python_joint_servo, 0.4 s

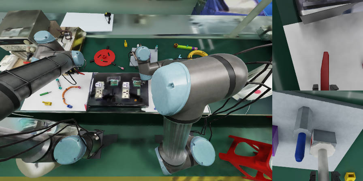R joints 105 -58 108 -184 -96 6, 678 -11 97, 69 9 -72, -13 99 0, 24. L joints 92 -78 114 -126 -90 -73, 501 453 83, 0 0 -100, -96 27 0, 19. Camera 76 1 753, 38 0 -93, 1 -100 0
right.servo_j([1.841, -1.007, 1.888, -3.211, -1.671, 0.099])
right.gripper.move(0.024)
left.servo_j([1.598, -1.361, 1.990, -2.197, -1.565, -1.273])
left.gripper.move(0.019)

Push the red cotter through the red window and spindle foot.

left.servo_j([1.575, -1.358, 2.007, -2.299, -1.633, -1.140])
left.gripper.move(0.000)
